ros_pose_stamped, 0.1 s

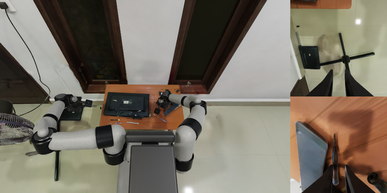R 458 -149 19, 1 -27 -96, 58 79 -21, 17. L 322 463 223, 1 0 -100, -100 0 -1, 17. Camera -192 20 1191, 54 0 -84, 1 -100 1
right_pose: {position: {x: 0.4577, y: -0.1489, z: 0.0193}, orientation: {x: 0.298, y: 0.945, z: -0.127, w: 0.048}}
right_gripper: {position: 0.0174}
left_pose: {position: {x: 0.3218, y: 0.4630, z: 0.2235}, orientation: {x: -0.709, y: 0.705, z: 0.000, w: 0.004}}
left_gripper: {position: 0.0172}

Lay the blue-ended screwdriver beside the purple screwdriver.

right_pose: {position: {x: 0.4583, y: -0.1527, z: 0.0141}, orientation: {x: 0.305, y: 0.942, z: -0.128, w: 0.047}}
right_gripper: {position: 0.0126}
left_gripper: {position: 0.0176}
